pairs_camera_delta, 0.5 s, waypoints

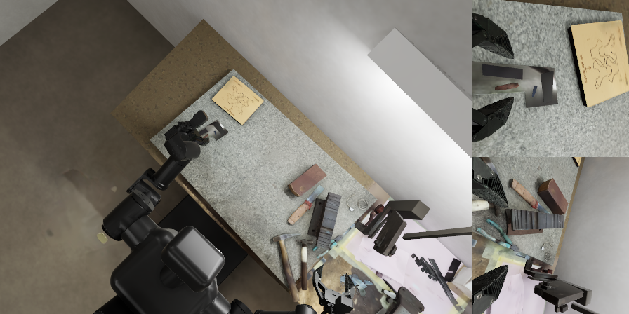R 395 435 1174, 30 -65 70, 93 35 -7, 95. L -156 -118 1420, 34 -8 94, 57 81 -14, 70. Camera 1407, 1 -16 -99

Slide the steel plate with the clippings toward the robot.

L: position x=+1 y=+4 z=+27 rotation rx=-0.1 ry=+0.5 rz=+0.8 grip=-1
